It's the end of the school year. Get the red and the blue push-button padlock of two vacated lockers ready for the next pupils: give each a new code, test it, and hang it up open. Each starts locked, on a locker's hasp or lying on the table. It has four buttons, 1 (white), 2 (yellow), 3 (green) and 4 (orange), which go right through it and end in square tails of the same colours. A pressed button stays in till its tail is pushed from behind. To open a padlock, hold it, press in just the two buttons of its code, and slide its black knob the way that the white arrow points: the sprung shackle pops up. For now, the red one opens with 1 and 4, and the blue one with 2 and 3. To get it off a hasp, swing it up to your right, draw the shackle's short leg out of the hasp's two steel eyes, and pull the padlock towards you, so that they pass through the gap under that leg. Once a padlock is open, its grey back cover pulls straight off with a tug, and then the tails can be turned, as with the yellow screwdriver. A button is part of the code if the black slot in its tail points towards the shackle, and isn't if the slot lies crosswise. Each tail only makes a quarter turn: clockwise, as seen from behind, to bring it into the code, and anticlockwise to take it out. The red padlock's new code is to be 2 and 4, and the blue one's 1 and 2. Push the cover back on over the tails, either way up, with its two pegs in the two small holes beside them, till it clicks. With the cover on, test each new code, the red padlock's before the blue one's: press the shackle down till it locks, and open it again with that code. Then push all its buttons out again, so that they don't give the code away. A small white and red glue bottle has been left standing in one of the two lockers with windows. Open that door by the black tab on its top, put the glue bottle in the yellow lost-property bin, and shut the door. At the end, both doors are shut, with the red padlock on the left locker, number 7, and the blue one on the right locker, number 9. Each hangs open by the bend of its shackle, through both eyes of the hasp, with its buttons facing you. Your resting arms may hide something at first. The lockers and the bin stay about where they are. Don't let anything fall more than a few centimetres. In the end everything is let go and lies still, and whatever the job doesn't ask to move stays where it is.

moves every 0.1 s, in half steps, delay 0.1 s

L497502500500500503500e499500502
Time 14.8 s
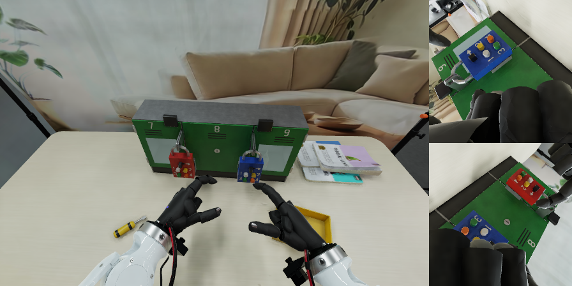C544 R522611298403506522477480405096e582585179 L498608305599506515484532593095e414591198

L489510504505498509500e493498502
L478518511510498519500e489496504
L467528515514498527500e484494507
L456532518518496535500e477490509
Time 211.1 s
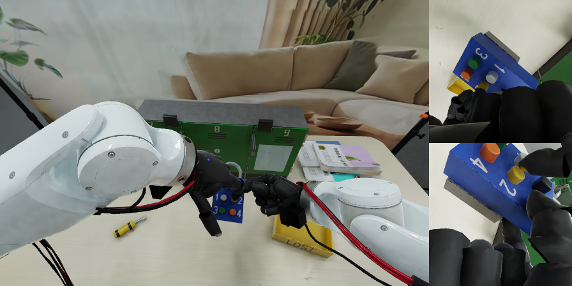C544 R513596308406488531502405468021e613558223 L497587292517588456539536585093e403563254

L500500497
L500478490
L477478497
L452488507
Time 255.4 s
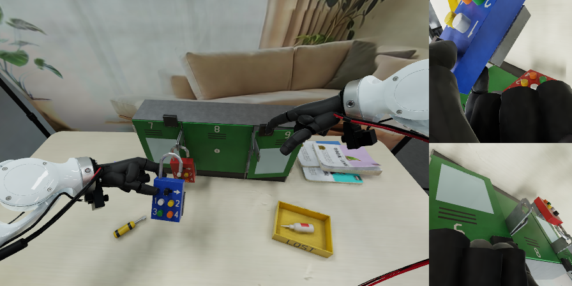C544 R542577326442574466506463407093e614530240 L464595309593525472507562578020e383565220

R500498528
R500496528
R501494506
R500494487
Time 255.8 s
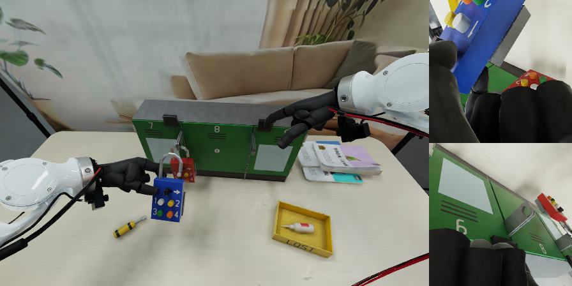C544 R542578330442574466506463407093e613531243 L464595309593525472507562578020e383565220

R501494480
R500494482
R500494484
R500496484
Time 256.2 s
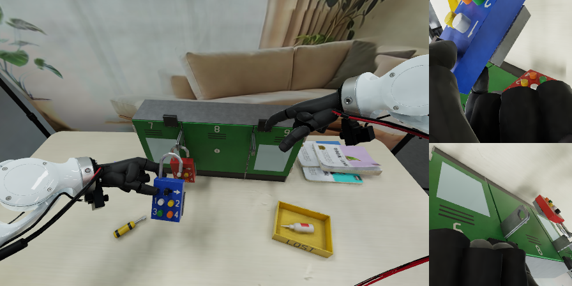C544 R542577327442574467506463407093e614530241 L464595309593525472507562578020e383565220

R500496484
R499496486
R501496493
hold
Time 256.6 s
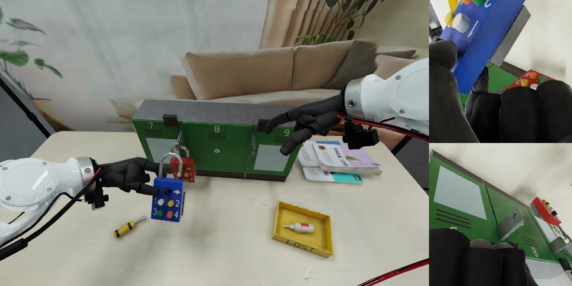C544 R542576324442574467506463407093e615530239 L464595309593525472507562578020e383565220

hold
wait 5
R488510490498508512496 L512500502
R476520482495518525500 L522500502
R474530476493520528494 L530498501
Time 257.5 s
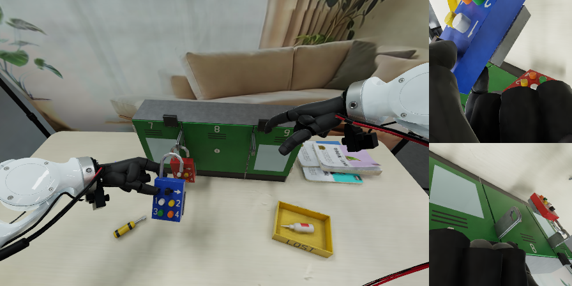C544 R540577323436570469504463407092e616531237 L465595309593525472506562578020e383565221

R474528476493518528495 L529498503
R475528477491518526494 L529498503
R475530477491520526495 L529498503
R475532477493520528493 L532498503
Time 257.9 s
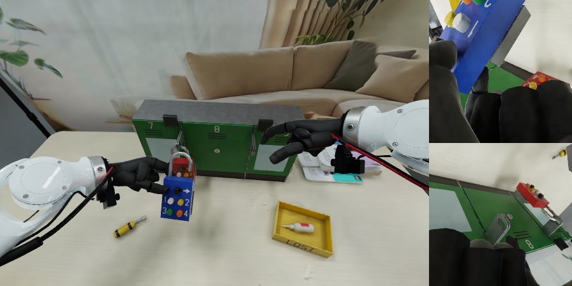C544 R534581319419553477499459409082e618533231 L471595310593525472506562578020e386568223

R474532476491518526500 L532498503
R474532476491518526494 L530498501
R472530477493518528500 L529498503
R475532477490518528494 L530498504
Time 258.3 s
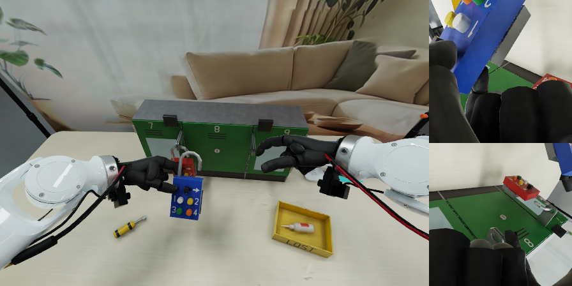C544 R529586315407534488495454411071e619536228 L476595310593525472506562578020e388570225

R475532477490518528500 L530498504
R475532477491518526494 L529498503
R474532476491518526500 L529500503
R474532476491518529494 L529500503
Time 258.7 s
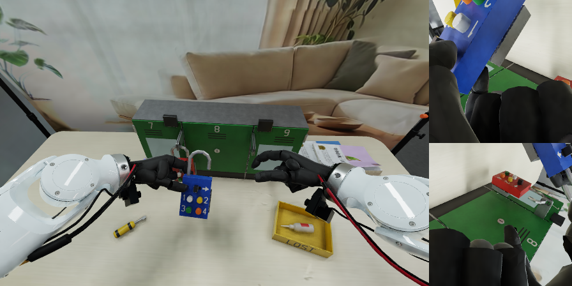C544 R524591312401514501492448415061e619539226 L482595311593525472506562578020e391572228

R474532476491518529495 L529498503
R483524483493510515500 L517498501
R484520484494506513496 L516500503
R488514490496512517500 L517500504
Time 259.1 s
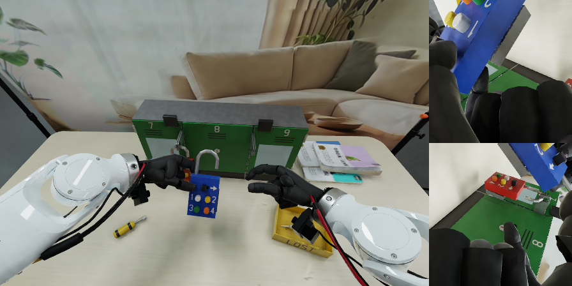C544 R520595309401497511492443418053e618543226 L486595311593525472507562578020e393574229

R486522486494512516500 L519498502
R488514490495506509500 L512500502
R489512491496504507495 L510500500
R492510494498506512495 L512500502
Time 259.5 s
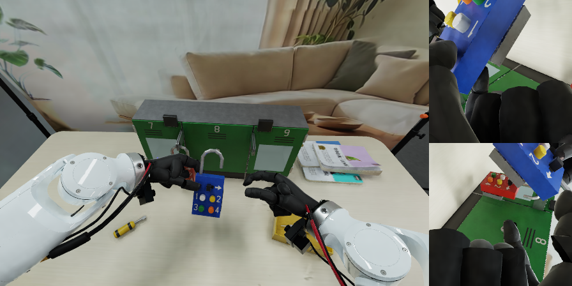C544 R518598307402488518492441420049e617546227 L489595312593525472507562578020e395574231

R490516490495506512500 L512498502
R492518491495508512500 L512500502
R491514492497508510500 L512500502
R494512495498504506500 L509500502
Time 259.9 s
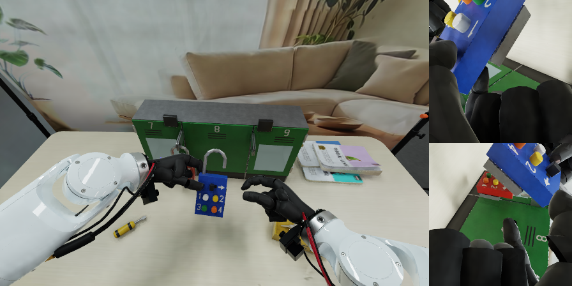C544 R516600306405480524493439421045e616549227 L491595312593525472507562578020e396575231

R497506497 L504498501
hold
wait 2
R481496508
R464488515499498502500
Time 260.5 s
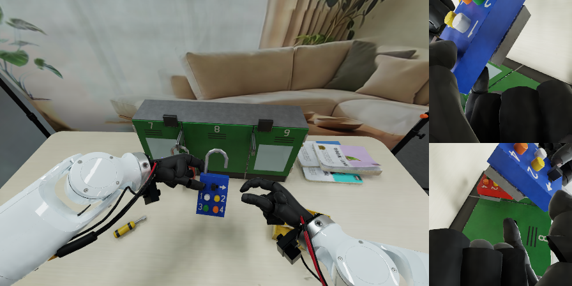C544 R515601305406479525493438422045e615550228 L492595312593525472506562578020e397575232

R460482517
R478488511
R482492509
R481492510
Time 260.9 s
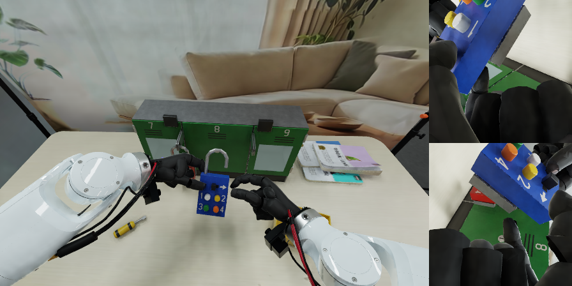C544 R509599307405478524495437422045e613553231 L492595312593525472507562578020e397575232

R481490510502498501500
R487492510
R487494510
R485492509
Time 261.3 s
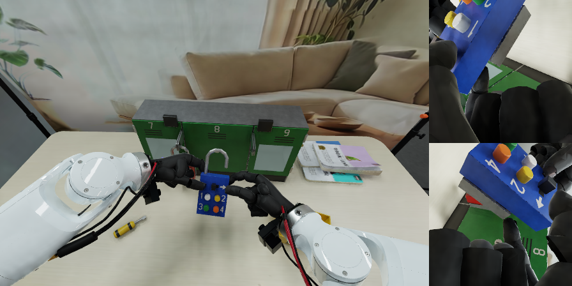C544 R506598309405478523495438422045e611554233 L492595312593525472507562578020e397575232

R486492507500500503500
R489492507
R493496505502500501489
R499498504500500500489
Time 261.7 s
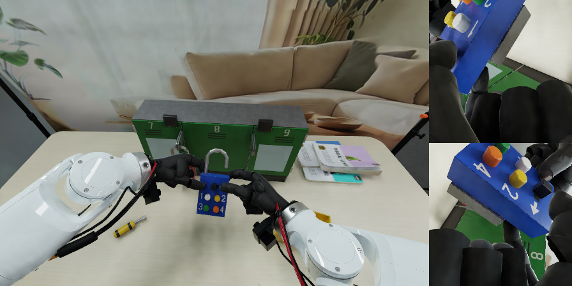C544 R504597310406477523496437422045e610555234 L492595312593525472507562578020e397575232

hold
hold
hold
hold
R502498501501500498468
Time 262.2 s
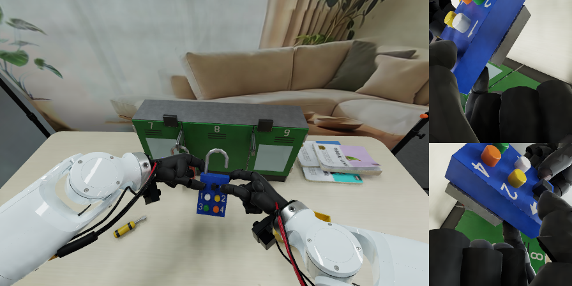C544 R503596310406476523497437422033e610555235 L492595312593525472507562578020e397575232

R500500500501500498468
R500500500500500500483
R500500500500500500483
R500500500500500500483
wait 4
L498504499500500500517
L497508497500500500517
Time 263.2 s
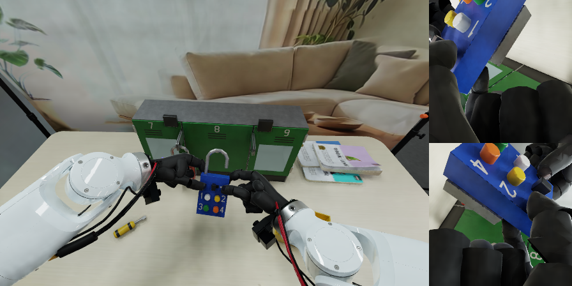C544 R503596310406477523496438422022e610555235 L492595312593525472507562578020e397575232

L495512496500500500528
L494514498500498500517
L473506504500498500507
L455496510
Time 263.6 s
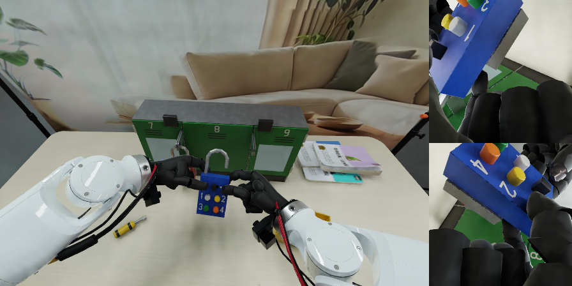C544 R503596310406477523496438422022e610555235 L491596311593525472507562578045e396575231

R500500500503498497490 L450492513
R502500501502498494490 L457492508
R507498504503496484490 L465496502
R509494502506492477490 L472498500
